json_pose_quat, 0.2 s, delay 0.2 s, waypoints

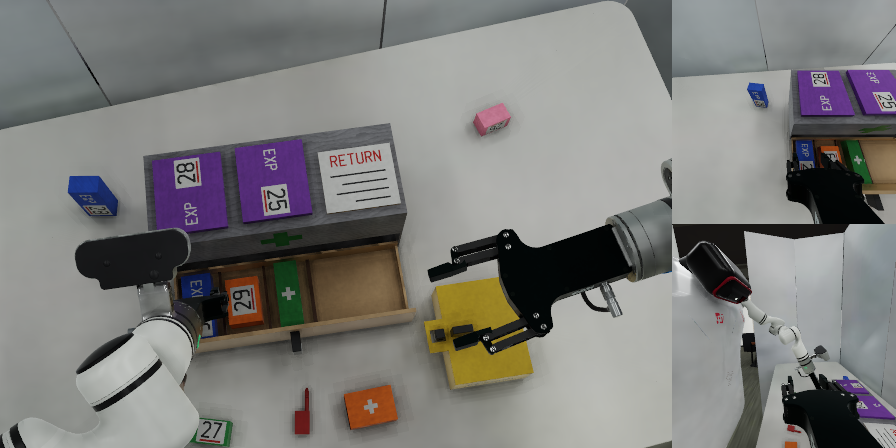R 279 -92 309, -8 98 -16, 100 8 -2, 53. L 397 156 68, 43 -3 -90, -7 -100 0, 46. Camera 164 37 900, 33 -7 -94, -22 -98 0
{"right": {"position": [0.279, -0.092, 0.309], "rotation": [0.479, -0.522, -0.556, -0.435], "gripper": 0.053}, "left": {"position": [0.397, 0.156, 0.068], "rotation": [0.007, 0.975, -0.033, 0.221], "gripper": 0.046}}

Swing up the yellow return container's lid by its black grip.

{"right": {"position": [0.283, -0.098, 0.284], "rotation": [0.417, -0.572, -0.596, -0.378], "gripper": 0.048}, "left": {"position": [0.397, 0.155, 0.069], "gripper": 0.047}}
